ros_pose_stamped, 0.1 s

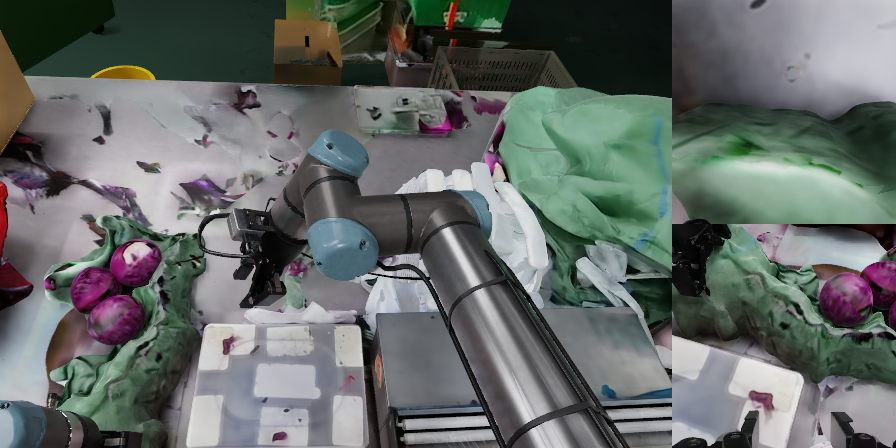R 535 162 233, -20 43 -88, 91 42 0, 52. L 306 355 66, 20 3 -98, -17 99 0, 87. Camera 149 21 902, 64 1 -77, 11 -99 8
right_pose: {position: {x: 0.5349, y: 0.1619, z: 0.2326}, orientation: {x: -0.523, y: -0.817, z: -0.132, w: 0.206}}
right_gripper: {position: 0.0521}
left_pose: {position: {x: 0.3063, y: 0.3550, z: 0.0657}, orientation: {x: -0.086, y: 0.991, z: 0.007, w: 0.104}}
left_gripper: {position: 0.0869}

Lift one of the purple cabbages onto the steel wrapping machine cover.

right_pose: {position: {x: 0.5351, y: 0.1620, z: 0.2327}, orientation: {x: -0.523, y: -0.817, z: -0.132, w: 0.205}}
left_pose: {position: {x: 0.3055, y: 0.3550, z: 0.0702}, orientation: {x: -0.086, y: 0.991, z: 0.008, w: 0.103}}
left_gripper: {position: 0.0876}
